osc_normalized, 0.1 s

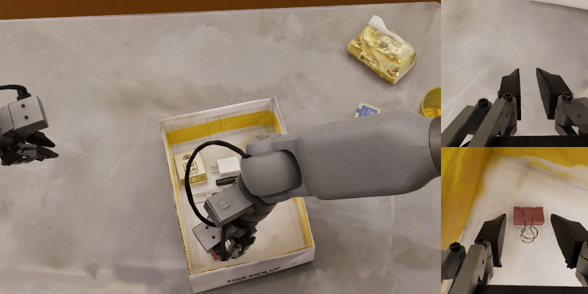R 350 59 30, -17 29 -94, 87 50 0, 46. L 489 331 214, 15 -39 -91, -94 -33 -1, 20. Camera 106 65 1064, 40 -2 -92, -5 -100 0

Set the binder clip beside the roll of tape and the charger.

[-0.005, 0.003, -0.020, 0.003, 0.004, -0.003, 0.11, 0.000, 0.000, 0.000, 0.000, 0.000, 0.000, 0.61]
